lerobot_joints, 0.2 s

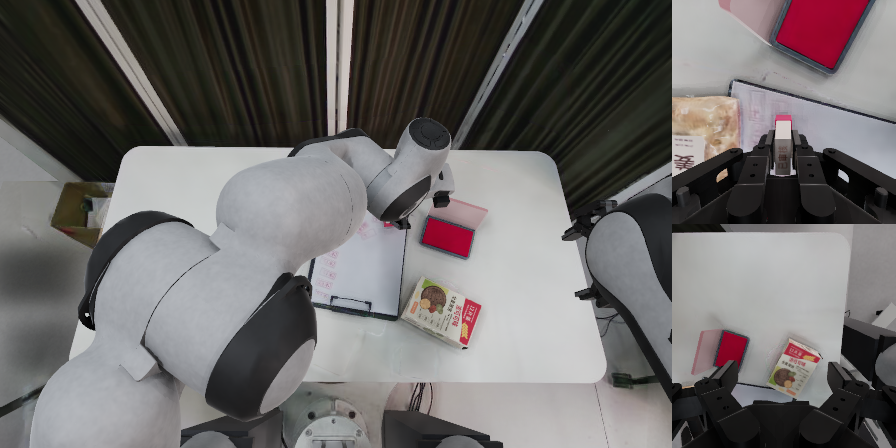R joints -7 -36 -12 -149 -7 114 31, 340 -371 320, 1 1 -100, -100 0 -1, 85. L joints -25 38 -12 -101 13 138 -5, 536 -136 62, 1 2 -100, -99 -11 -1, 14. Camera 166 9 886, 39 -1 -92, 1 -100 1
{"right_j1.pos": -6.6, "right_j2.pos": -35.7, "right_j3.pos": -12.0, "right_j4.pos": -149.0, "right_j5.pos": -6.6, "right_j6.pos": 114.2, "right_j7.pos": 30.9, "right_grip.pos": 100, "left_j1.pos": -25.1, "left_j2.pos": 38.3, "left_j3.pos": -11.9, "left_j4.pos": -101.0, "left_j5.pos": 12.6, "left_j6.pos": 137.7, "left_j7.pos": -5.2, "left_grip.pos": 17}

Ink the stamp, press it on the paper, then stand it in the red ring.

{"right_j1.pos": -6.6, "right_j2.pos": -35.7, "right_j3.pos": -12.0, "right_j4.pos": -149.0, "right_j5.pos": -6.6, "right_j6.pos": 114.2, "right_j7.pos": 30.9, "right_grip.pos": 100, "left_j1.pos": -24.2, "left_j2.pos": 37.1, "left_j3.pos": -12.7, "left_j4.pos": -104.2, "left_j5.pos": 11.9, "left_j6.pos": 139.9, "left_j7.pos": -3.9, "left_grip.pos": 0}
